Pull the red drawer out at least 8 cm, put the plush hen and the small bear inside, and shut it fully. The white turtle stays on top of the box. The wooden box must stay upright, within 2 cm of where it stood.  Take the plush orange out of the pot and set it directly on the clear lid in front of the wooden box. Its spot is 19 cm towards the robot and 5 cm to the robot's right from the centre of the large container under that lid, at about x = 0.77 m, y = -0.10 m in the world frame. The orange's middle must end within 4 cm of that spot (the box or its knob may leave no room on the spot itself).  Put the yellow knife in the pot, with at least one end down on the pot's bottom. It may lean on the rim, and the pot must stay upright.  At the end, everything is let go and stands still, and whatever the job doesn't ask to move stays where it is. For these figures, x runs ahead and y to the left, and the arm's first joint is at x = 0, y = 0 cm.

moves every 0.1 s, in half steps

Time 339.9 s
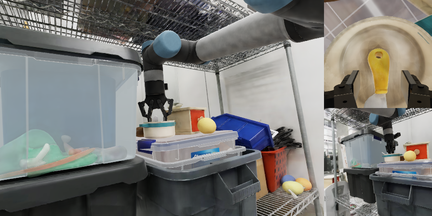C493 R495498405501599511599500488044

R510426502542500495500
R518406493554500492500
R526392483561500494500
R539396465555500493500
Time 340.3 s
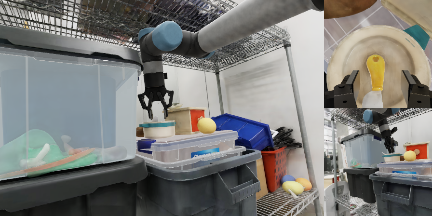C493 R497488405504595531599500488044

R549402450551500495500
R550420445540500495500
R549434447531500497500
R539452457523500497500
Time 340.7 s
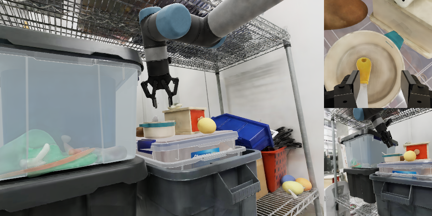C493 R502479400506589546599500488044

R530464465516500499500
R521476476510500499500
R513484485507500499500
R509488492
